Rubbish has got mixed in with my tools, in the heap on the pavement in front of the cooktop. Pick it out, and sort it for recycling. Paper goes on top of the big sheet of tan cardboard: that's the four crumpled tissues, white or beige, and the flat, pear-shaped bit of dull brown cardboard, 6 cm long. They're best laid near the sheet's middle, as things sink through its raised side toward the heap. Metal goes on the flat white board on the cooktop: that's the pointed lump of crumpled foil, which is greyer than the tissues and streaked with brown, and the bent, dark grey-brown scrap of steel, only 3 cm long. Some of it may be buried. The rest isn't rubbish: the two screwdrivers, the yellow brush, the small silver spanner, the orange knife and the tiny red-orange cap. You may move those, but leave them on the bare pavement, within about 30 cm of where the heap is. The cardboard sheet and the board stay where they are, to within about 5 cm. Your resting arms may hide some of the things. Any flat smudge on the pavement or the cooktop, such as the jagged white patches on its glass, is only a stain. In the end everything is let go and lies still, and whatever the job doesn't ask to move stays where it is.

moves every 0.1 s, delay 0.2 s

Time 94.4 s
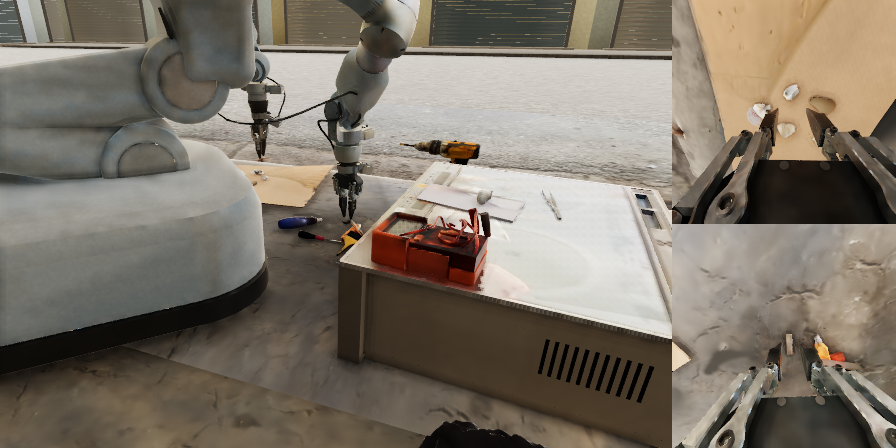C523 R506624544501600501570500429025e522498470 L434604642500600500484500401039e405445620

R498504501e495507498
R499505502
R498506500
R499503500
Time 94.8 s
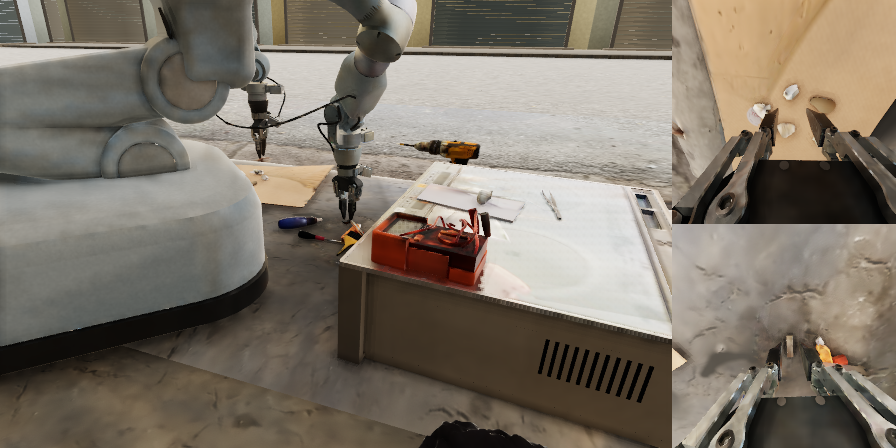C523 R506625544501600501570500429025e520499470 L434604642500600500484500401039e405445620

R498501501
hold
hold
R498500502
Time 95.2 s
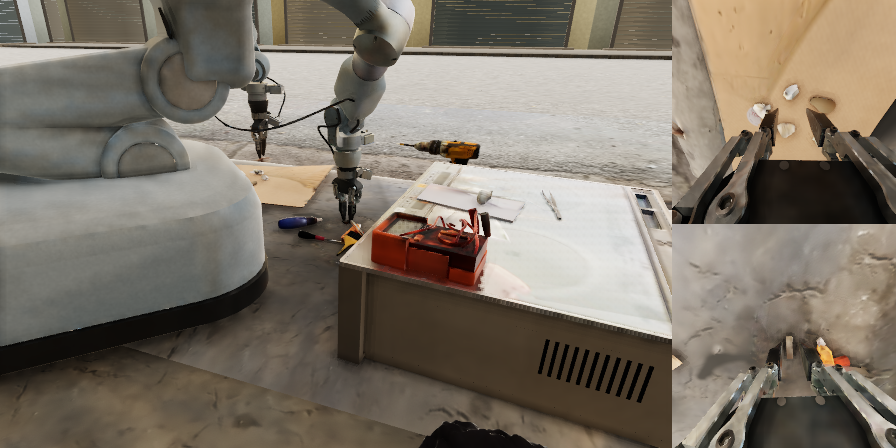C523 R506627544501600501570500429025e519501469 L434604642500600500484500401039e405445620

R498500502
hold
hold
R500500500500500501494
R500500500500500501494
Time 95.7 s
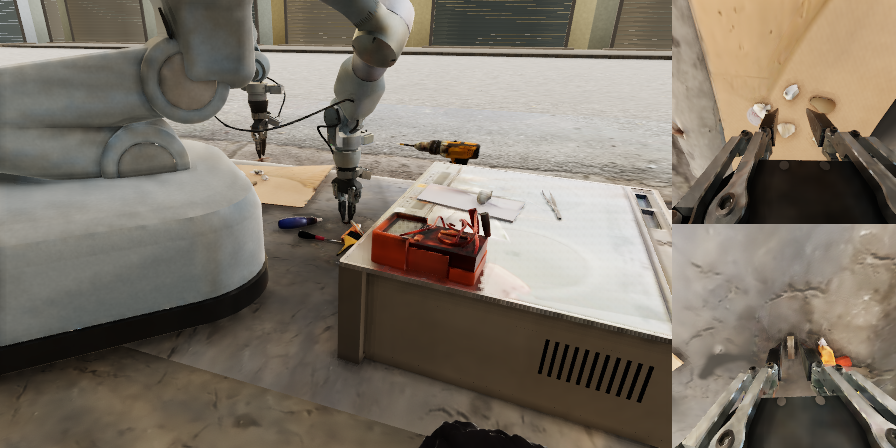C523 R506627544501600501570500429025e519501469 L434604642500600500484500401039e405445620

R501500500500500500488
R501500500500500500489
R501500500500500500490
R501500500500500500493
